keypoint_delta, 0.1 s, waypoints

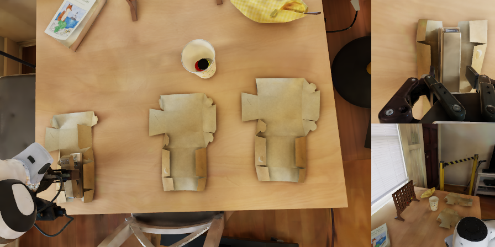R -549 805 -39, 1 100 -1, -100 1 -7, 56. Camera 848, -24 96 12, 97 24 0

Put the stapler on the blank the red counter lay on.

R502501497457501498537500504
